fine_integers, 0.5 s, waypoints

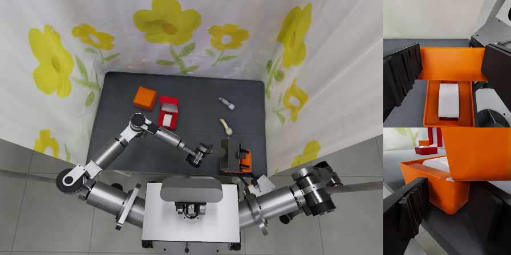R 135 -263 22, 75 64 -14, 65 -76 0, 43. L 180 -252 158, -2 -71 -71, -100 3 0, 61. Camera -27 -3 1301, 30 1 -95, 3 -100 0
13529,-26289,2216,-19555,-7146,-16940,4275,17963,-25150,15779,17312,-17809,7241,6053

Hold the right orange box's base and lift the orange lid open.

13522,-26291,2214,-19551,-7146,-16935,4153,17983,-25597,15919,17332,-17773,7229,5908
